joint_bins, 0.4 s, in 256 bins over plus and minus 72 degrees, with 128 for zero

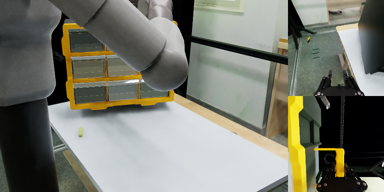R joints 45 17 -58 -91 -39 -29 14, 396 211 409, 10 100 0, 0 0 100, 23. L joints -24 112 101 -110 -76 -42 -5, 247 489 168, 80 -17 -57, -21 -98 0, 31. Camera -113 -732 478, 51 78 -37, 84 -55 0

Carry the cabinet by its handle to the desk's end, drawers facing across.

140 111 123 155 132 103 123 0 128 128 128 128 128 128 128 115
